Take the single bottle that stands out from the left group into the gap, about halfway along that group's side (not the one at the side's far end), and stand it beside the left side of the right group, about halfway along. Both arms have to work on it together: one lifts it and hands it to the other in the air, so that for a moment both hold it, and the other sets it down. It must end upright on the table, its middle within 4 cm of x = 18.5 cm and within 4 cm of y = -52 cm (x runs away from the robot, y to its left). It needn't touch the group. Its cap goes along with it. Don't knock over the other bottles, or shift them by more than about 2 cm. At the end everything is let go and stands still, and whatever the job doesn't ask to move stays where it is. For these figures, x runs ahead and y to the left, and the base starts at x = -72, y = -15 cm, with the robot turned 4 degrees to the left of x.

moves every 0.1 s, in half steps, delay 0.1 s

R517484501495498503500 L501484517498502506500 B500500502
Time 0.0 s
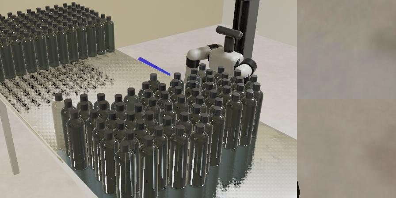C528 R468836738437566459433481572089e563784810 L558839634453567442438521575089e642784719

R536472501488496505500 L507464529494500513500
R564452507478492510500 L512444557491502523500
R583444513474492512500 L519434574488502529500
R594438516473490514500 L520428585486504532500e566528598
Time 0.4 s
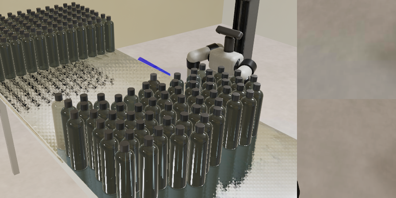C528 R478824737434554447431486571089e572786817 L558827644442555440437517576089e649787727

R592438512471490515500 L521428583487502531500e555522602
R591436514471490515500e590506558 L523426582487502531500
R593438511473490514500e590500552 L519422579486504532500
R593434508471488512500 L521422578487504531500
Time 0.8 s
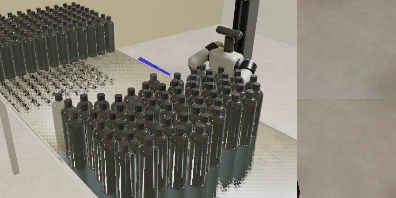C528 R495808739433533434428492569089e589788830 L561810660429534438437509577089e661790744

R591432506473488514500 L519424579488502529500e544492579
R576436506477490512500 L515424565489502525500e533492567
R566440503481490507500 L516428553490500521500
R551440501485492506500e349412626 L512430539491500516500
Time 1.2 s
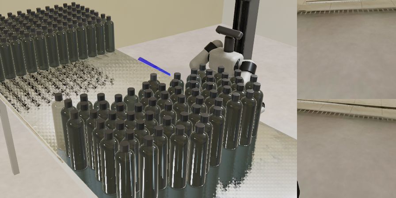C528 R509794740435514426425498566089e594783841 L563796674423516438437504578089e671787751

R541438501491494508500 L508430531493500515500
R534438500496492507500e381388570 L505432525491504508500e561422400
R528432500496494505500 L503424524494504508500
R524426499495496503500 L503418518496502507500
